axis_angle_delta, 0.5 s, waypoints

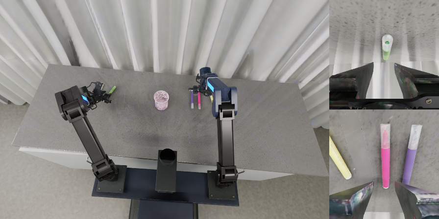R 535 -200 41, 25 0 -97, 1 100 0, 40. L 503 404 42, 74 -33 -58, 40 92 -1, 40. Camera -88 9 1015, 45 2 -89, 5 -100 1

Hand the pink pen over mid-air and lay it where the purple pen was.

right position: 0.0 0.3 -2.5; rotation: 0.02 0.79 0.61 0.9; gripper: 4.0
left position: 0.0 0.3 -3.0; rotation: -0.21 0.98 0.06 0.2; gripper: 4.0
